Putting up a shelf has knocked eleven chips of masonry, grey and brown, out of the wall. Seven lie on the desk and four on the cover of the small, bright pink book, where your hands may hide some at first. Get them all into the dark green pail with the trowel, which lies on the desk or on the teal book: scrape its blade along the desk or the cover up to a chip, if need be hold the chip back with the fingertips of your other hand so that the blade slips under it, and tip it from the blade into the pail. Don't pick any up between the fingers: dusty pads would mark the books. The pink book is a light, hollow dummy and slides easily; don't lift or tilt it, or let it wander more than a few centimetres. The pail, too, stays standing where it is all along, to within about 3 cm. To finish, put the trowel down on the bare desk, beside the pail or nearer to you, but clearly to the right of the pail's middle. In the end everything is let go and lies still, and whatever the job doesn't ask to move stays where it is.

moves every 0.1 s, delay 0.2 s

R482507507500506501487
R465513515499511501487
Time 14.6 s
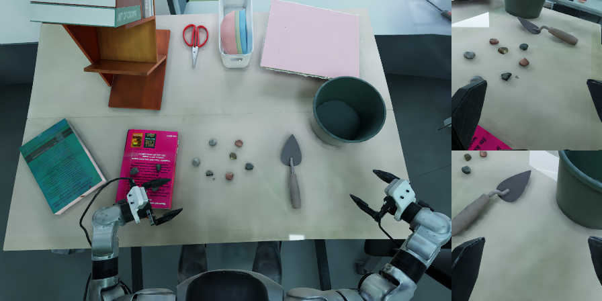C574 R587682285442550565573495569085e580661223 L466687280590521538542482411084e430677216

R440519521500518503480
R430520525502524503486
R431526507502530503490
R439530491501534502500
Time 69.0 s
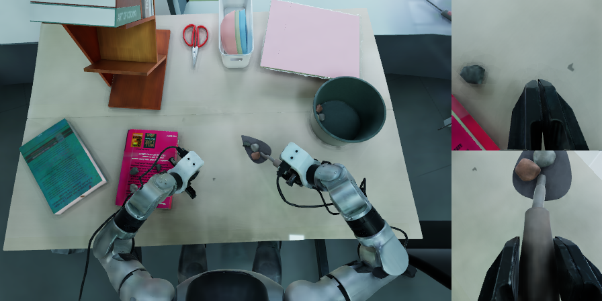C574 R538680297452580536564504577027e576645244 L478703300541582540571499430000e435667250

R565482523500531503490 L475505516484476510500
R570492525499533501490 L480508511485480508500
R570500525498533501490 L490509503490489504500
R568501525497532501490 L494508499494495502500
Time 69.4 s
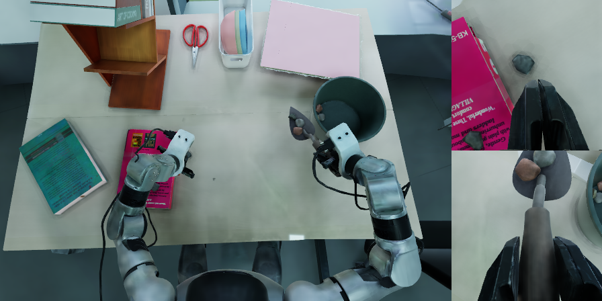C574 R560669305467579552588505547027e577639243 L470701309518592536589500455000e443662260

R557503520497527499490 L499505497
R549504514497523496490 L500503498
R527512506494512493490 Le495490500
R516515502491506491490 L501501499e494489500
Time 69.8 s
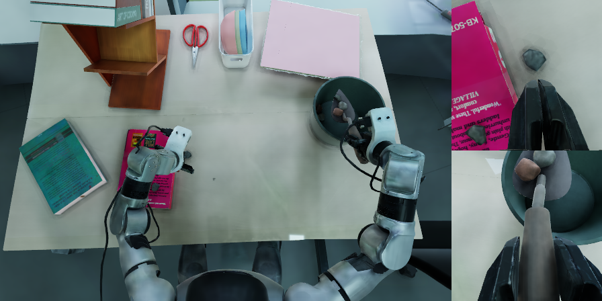C574 R580669314485579559599508514027e572637250 L468703310513594531592500462000e445660262

R506519499486500490490 L501502499
R505519498484499489490 L504503499
R504516496482497479490
R509510491482496470490 L497500501
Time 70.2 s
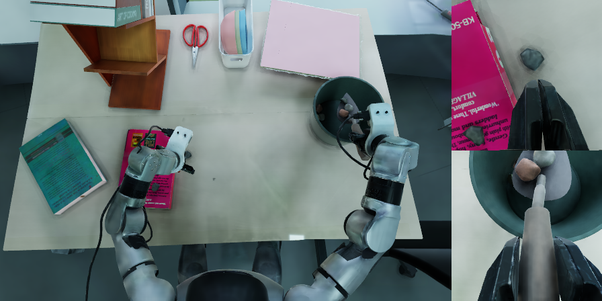C574 R582675316494587550600502508027e566637257 L468703309513594530592499461000e443658262

R506503492485493468490 L498499501e494489500
R500500496488491469490 Le494488500
R501498499493494480490
R503498499496498489490 L502503498
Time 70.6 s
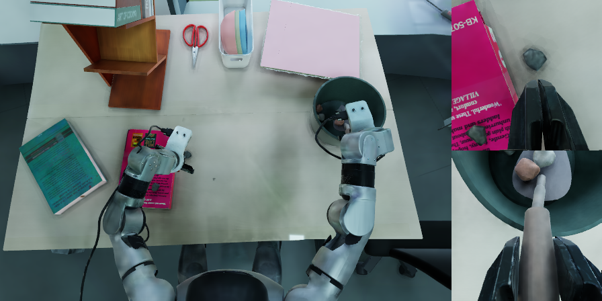C574 R582679314517593532596476517027e559637262 L467703310512594531592501461000e443656262

R507497499499500495490
R506496500500500497490
R505496500
R506496500501501497490
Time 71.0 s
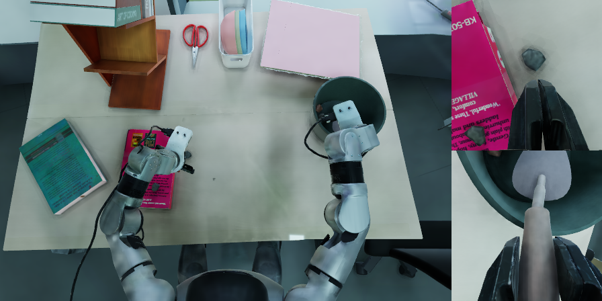C574 R581680314526592528592467522027e558638263 L468703309513594530592500461000e442655262

R504497500
R503497500
hold
hold
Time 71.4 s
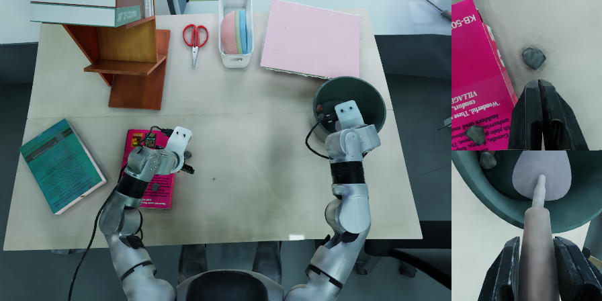C574 R582679314529591529591465522027e558638263 L468703309513594530592500461000e442655262

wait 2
R501493498503502506490 L499504501
R503487496506504511490 L498509501500502500500
R503477494511507522490 L496514502
R501472492514508530490 L493519503501503502500
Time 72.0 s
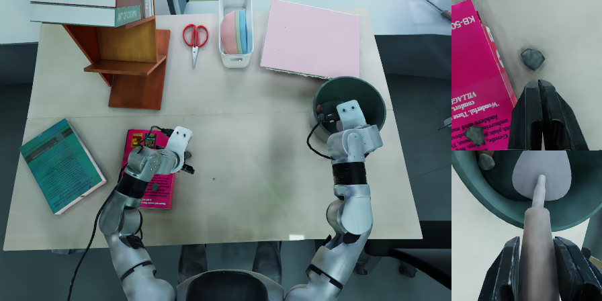C574 R583677313527591530592466519027e559637262 L468703309514594530592499461000e442655262

R497473495516505532490 L495519502
R496479496515503531490 L496517501
R470492504513489523490 L497513500
R442502512513476516490 L498511500
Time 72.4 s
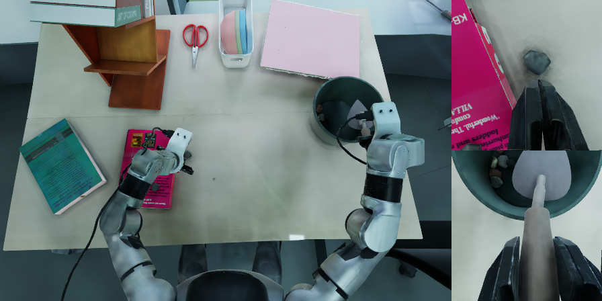C574 R587667310504590544600493505027e566633256 L467708310515594530591499458000e442656262

R408508518513461508490 L499508502
R386506522514454504490 L500506503500501501500
R391510518512456499490 L502506505500503501500e505496504
R404517512508461497490 L504506507501505501500
